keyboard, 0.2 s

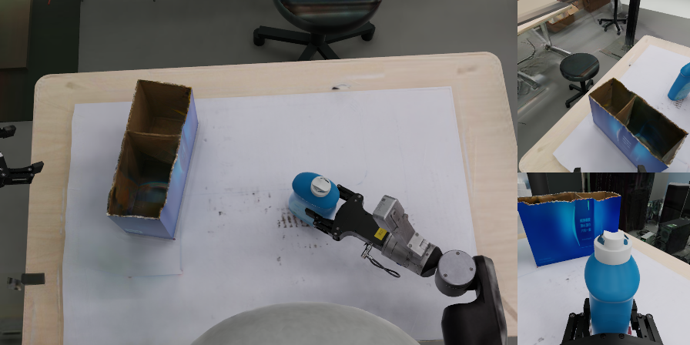R 112 1070 299, -81 21 54, 55 -1 83, 45. L -362 883 330, 59 63 50, 65 0 -76, 69. Camera 1169, 0 95 32, 100 0 0

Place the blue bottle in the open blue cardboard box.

R> a1 r3 e1 x45 L> d14 i1 q1
